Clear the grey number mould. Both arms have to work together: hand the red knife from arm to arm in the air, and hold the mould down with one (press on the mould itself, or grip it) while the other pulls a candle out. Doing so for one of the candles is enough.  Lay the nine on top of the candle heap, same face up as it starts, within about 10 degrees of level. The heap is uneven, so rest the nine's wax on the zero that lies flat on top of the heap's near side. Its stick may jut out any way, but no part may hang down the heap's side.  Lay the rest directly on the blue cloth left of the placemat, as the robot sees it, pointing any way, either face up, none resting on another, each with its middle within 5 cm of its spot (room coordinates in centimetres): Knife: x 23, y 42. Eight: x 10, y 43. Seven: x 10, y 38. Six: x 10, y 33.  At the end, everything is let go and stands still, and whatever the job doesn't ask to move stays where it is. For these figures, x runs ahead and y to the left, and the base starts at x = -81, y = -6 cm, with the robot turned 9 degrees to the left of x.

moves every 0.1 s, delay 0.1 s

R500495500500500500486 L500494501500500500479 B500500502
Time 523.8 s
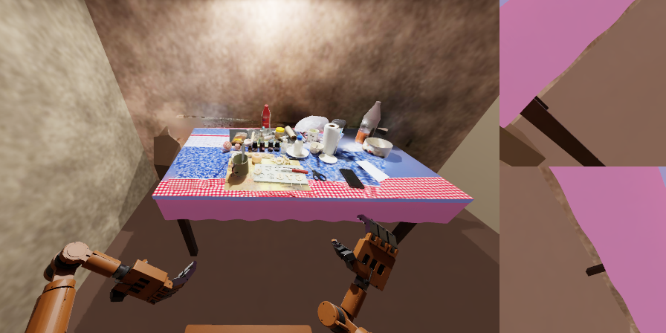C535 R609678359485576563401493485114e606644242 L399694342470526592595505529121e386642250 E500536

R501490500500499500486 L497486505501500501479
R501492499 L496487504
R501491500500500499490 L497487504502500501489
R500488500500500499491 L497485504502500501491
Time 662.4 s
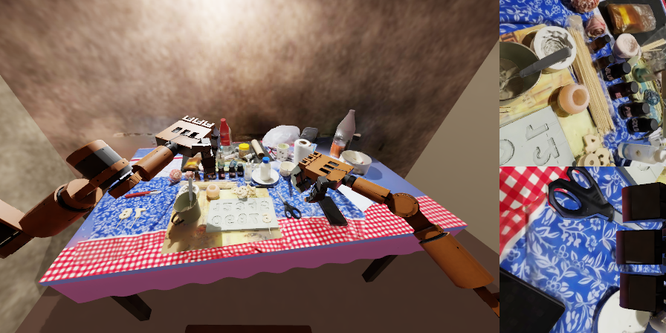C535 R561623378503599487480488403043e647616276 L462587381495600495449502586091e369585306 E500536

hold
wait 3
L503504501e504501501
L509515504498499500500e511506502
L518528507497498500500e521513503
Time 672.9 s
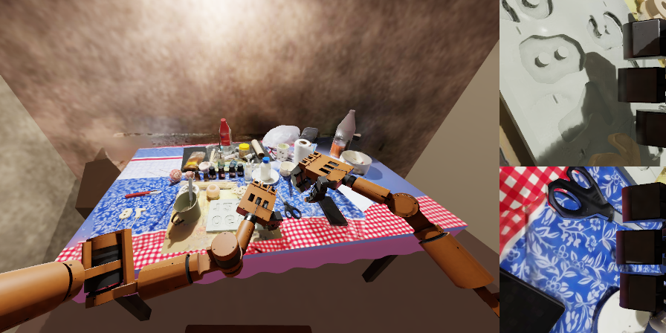C535 R561623378503599487480488403043e647616276 L515649370483598499455493589046e417614292 E500536

L500489500
L500489500
L500493500
L500498500
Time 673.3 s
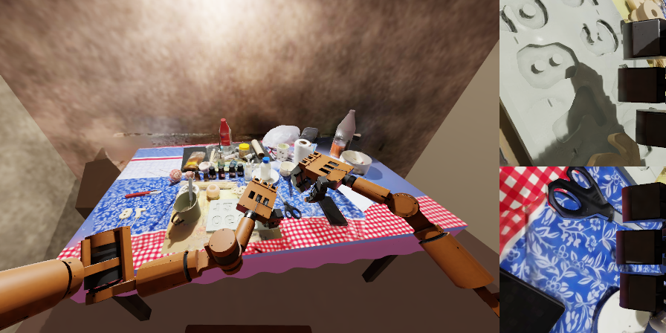C535 R561623378503599487480488403043e647616276 L515645370482598499455493589046e417613293 E500536

hold
hold
L501497500
L501494500
L500490500
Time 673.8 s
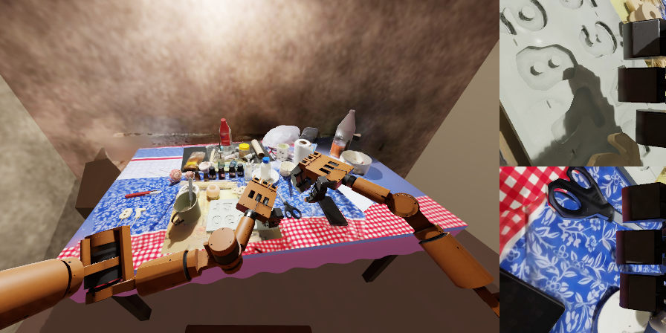C535 R561623378503599487480488403043e647616276 L515645370482598499455493589046e417613293 E500536

L500488500
L500493500
hold
hold
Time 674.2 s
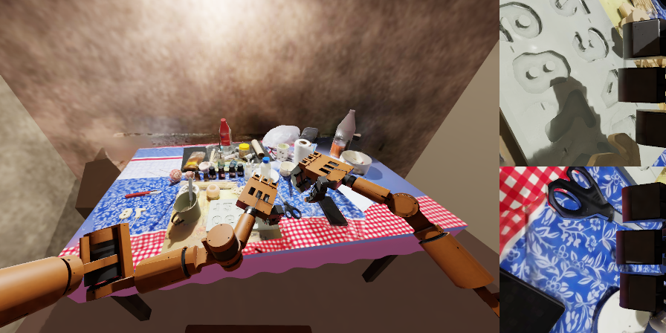C535 R561623378503599487480488403043e647616276 L515641370483598499455493589046e417612294 E500536

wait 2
L499499502e499500500
L496497509499499498500e497501500
L491493519497498494500e495503499
L486489527497497491500e491505497
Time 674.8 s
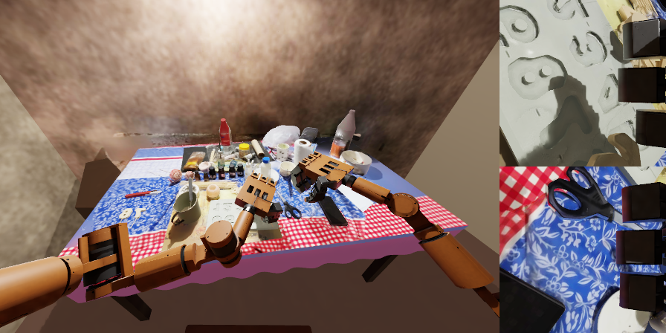C535 R561623378503599487480488403043e647616276 L514640373485599497454496589046e416612294 E500536

L479486535497497490500e489506497
L470482543498496488500e487507497
L460477550499494487500e486507497
L448473555501493486500e485507497
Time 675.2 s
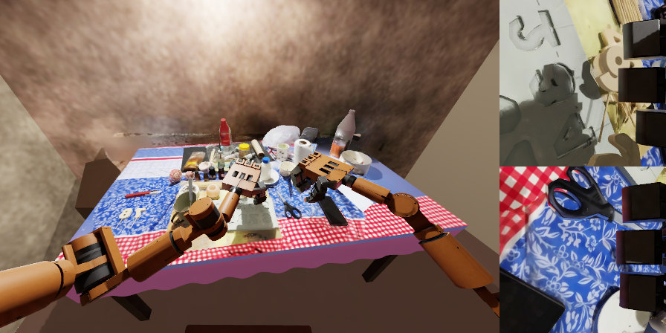C535 R561623378503599487480488403043e647616276 L506634386500600494450505586046e412614293 E500536

L438469555503493486500e482507496
L426466555505492487500e482506497
L420464551507491488500e481505497
L414462545508491489500e481504498
